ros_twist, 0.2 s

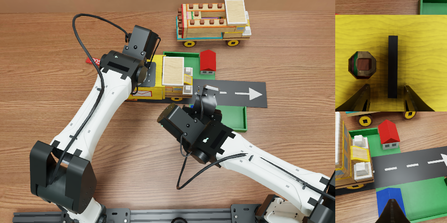R 297 -66 171, 74 -21 -64, -27 -96 1, 0. L 398 113 175, 42 1 -91, -6 -100 -4, 35. Camera 18 44 908, 34 -2 -94, -3 -100 1

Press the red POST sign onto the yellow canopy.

right_twist: {linear: {x: 0.000, y: 0.000, z: 0.000}, angular: {x: 0.00, y: 0.00, z: 0.00}}
right_gripper: {position: 0.000}
left_twist: {linear: {x: 0.056, y: 0.142, z: 0.099}, angular: {x: 0.03, y: 0.31, z: -0.23}}
left_gripper: {position: 0.041}
